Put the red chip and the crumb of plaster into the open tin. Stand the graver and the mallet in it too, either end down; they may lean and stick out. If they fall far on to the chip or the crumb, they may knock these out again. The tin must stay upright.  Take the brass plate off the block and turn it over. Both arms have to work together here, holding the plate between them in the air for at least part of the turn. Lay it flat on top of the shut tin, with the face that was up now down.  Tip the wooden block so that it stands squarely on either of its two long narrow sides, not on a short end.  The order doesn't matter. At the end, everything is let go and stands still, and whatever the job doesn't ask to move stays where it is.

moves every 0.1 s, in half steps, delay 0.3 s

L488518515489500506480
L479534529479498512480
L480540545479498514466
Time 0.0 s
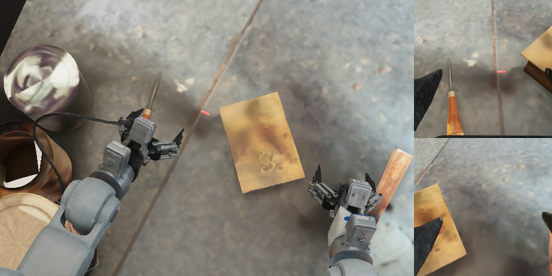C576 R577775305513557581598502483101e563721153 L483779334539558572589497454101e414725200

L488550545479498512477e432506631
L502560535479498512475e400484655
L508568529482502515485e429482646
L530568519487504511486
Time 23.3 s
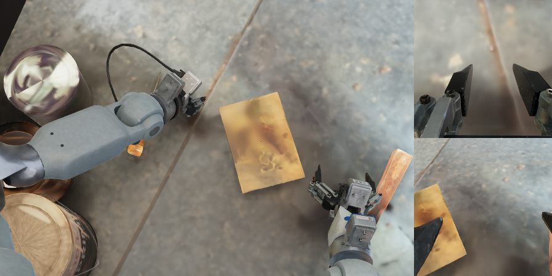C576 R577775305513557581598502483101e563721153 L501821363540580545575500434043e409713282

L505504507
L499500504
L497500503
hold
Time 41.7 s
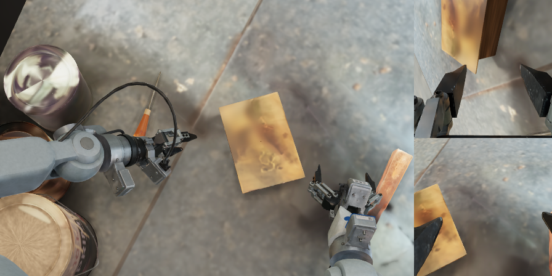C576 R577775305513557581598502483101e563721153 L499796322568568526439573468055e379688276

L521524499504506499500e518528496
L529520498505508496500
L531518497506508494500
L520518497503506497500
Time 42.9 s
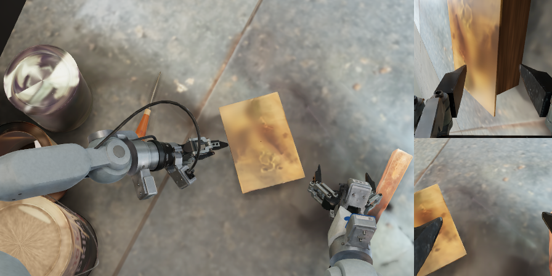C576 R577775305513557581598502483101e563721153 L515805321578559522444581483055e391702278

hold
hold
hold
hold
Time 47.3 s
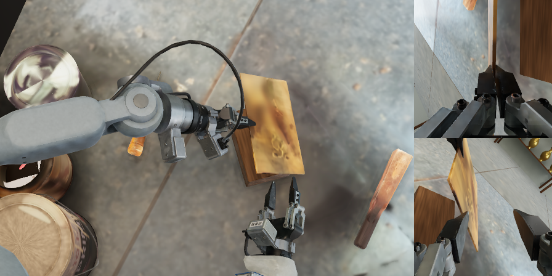C576 R542764295513523596571430508047e574714148 L532769326575565511436576491003e393693288

R485504499501496491500 L503492503
R485504499501496491500 L503496501
R485504499501496491500
R489502500502498495500
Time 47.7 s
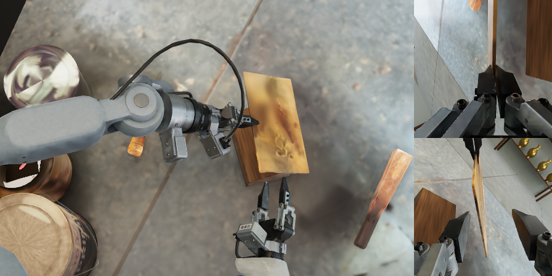C576 R538764295511520597566425508046e573715149 L534767326577563511437577491003e393693288

R496502499
hold
hold
hold
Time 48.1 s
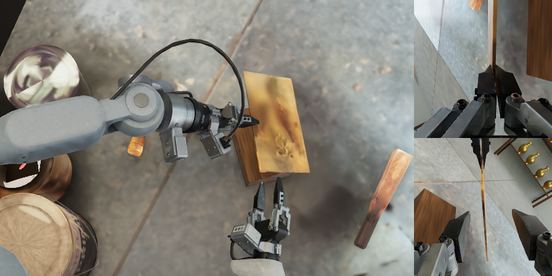C576 R536764294510519598563423509046e573715150 L534767326577563511437577491003e393693288

R501504515500500500493
R503508527500500500493
R505508537500500500490
R508510540497500499493
R510510539499502498491
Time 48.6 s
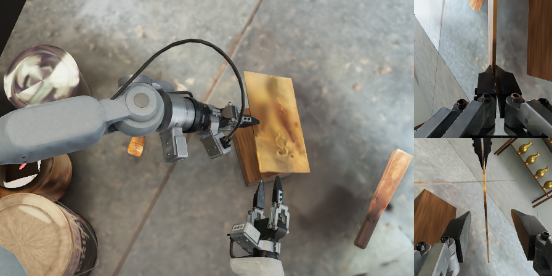C576 R536765297510519598563422509041e573717151 L534767326577563511437577491003e393693288

R509508537500502500494
R505508520500500500466
R506502506500500500469
R504502499500500500480
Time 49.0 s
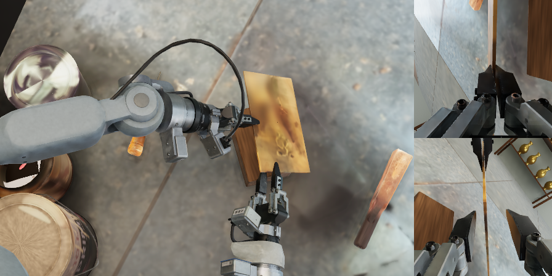C576 R536767304510519598562422509031e572720156 L534767326577563511437577491003e393693288

R504498501 L494504502
R504500501 L494506502
R504500501 L496506501
R498498501498500505498 L488504502498498507498
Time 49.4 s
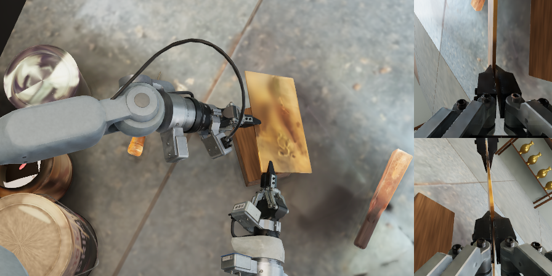C576 R536767305510519598563423509003e571721157 L534766326577563511438578491003e393693289

R490496501497498510498 L480502503496498512497
R479488506495498517498 L469494507494496519498
R470486506494496524498 L460492508494494525498
R464484506492494531498 L452490509494492530498
R463484509491494533498 L450490509491492533498
R464484511492494531498 L451490511491492533498
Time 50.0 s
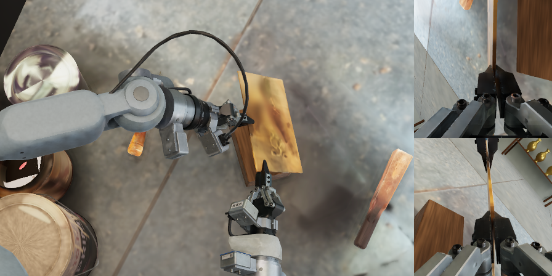C576 R531766306504524597571431514003e571721157 L529766326568573510428568486003e394690291

R464484513492494531498 L453490512492492532498
R464488513492494532498 L452492515492492532498
R465488515492494532498 L452494515491492533498
R465492515490494531498 L450498516491492533498
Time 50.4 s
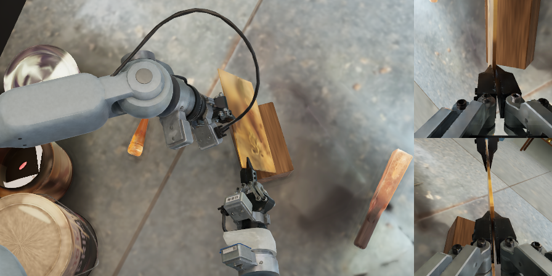C576 R522765307491531595585452524003e570722157 L518764327548588507415548477003e396687295

R465494515490494531498 L451500518491492535497
R463496515491492533498 L450502516491492535498
R464498517492492532498 L451502518491492535498
R462502518491492533498 L448506516491492535498e544460540
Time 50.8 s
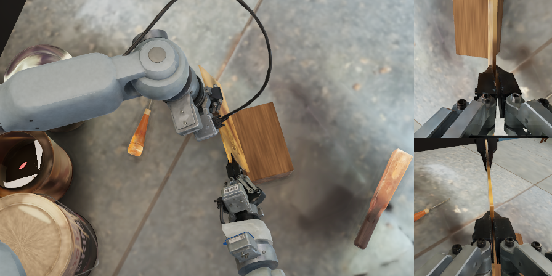C576 R513763309479535591592476531003e568724159 L509763329525597503408525470003e403684301

R461504516491494533498 L448506516489490536497e545452541
R461504516492494531498 L447506517491492535497
R467504514492494526498 L454508514492492531497
R476504511494494519498 L462508512494494524497e536442530
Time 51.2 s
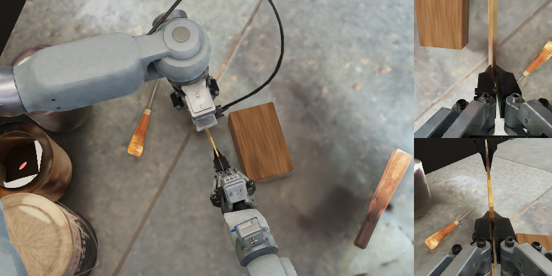C576 R505764312465534587593501537003e566726163 L499763331502600497407501464003e411678308

R480502509495496517498 L465506510495496521498e532444525
R480502509497496516498 L467506510496496518498
R481504507497498514498e506506517 L469506509497496516498
R485502505498498511498e510504516 L472506506497496514498e524466513
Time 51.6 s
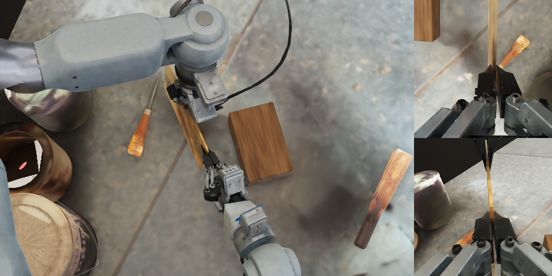C576 R500765314457532584590517540003e564728166 L493764333487599492409484461003e419669314

R487500505499498509498 L476504504497496514498e524462513
R487500505499496509498 L475504507497498514498
R485502505497496510498 L472504506497498514498
R487502505496498508498 L474504505498498511498e520470508
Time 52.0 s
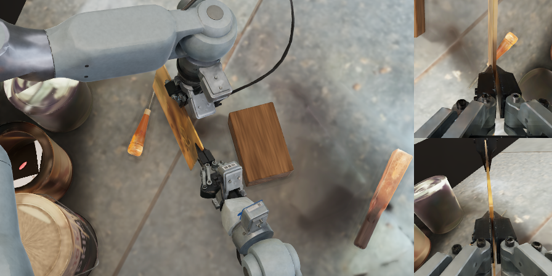C576 R498766315453530583588525541003e564729168 L490765334479597489412476459003e424663317

R492500503 L480502505498498507498e515474505
R497498503e509500507 L484500504
Re511500507 L488502502
L487502500
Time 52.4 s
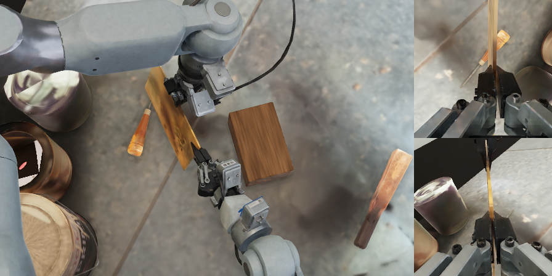C576 R496766315451530582586530541003e564730170 L488765335474596487414471459003e427660318

L487502500
L487502500
L489502500
L490500501
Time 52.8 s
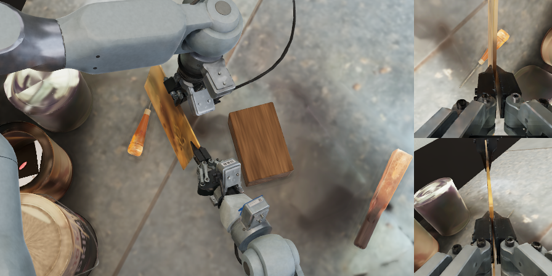C576 R496766316450530582586530541003e565730170 L488765335474596487414471458003e428659318

L492500501
L492500501
R501498502500500500524 L492500501
R501498502500500500524 L492500503
R500498500500500500519 L494500502
R499500498500500500505
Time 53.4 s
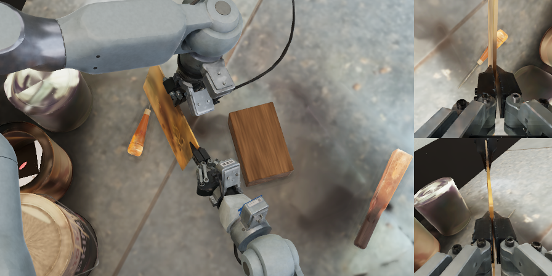C576 R495766315450530582586530541006e565730170 L487765335474596487414471458003e428659318

hold
hold
hold
R509494484500500500506
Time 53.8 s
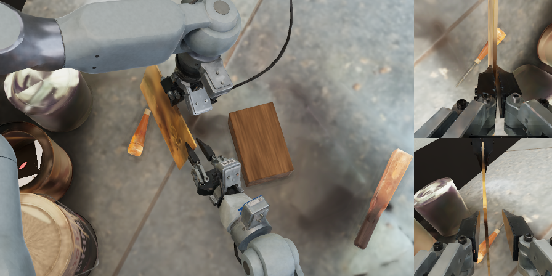C576 R495766316450529582586530541025e566729169 L486765335473595487414470458003e428658318

R516490469500500500506
R526486455500500500512 Le515470505
R529482449501500502509 Le519460506
R542490457497506499513 L480492509501506504498
R553502464494512496509 L464488517500508506498
R559516485492518494508 L449480523500512506498e497448499
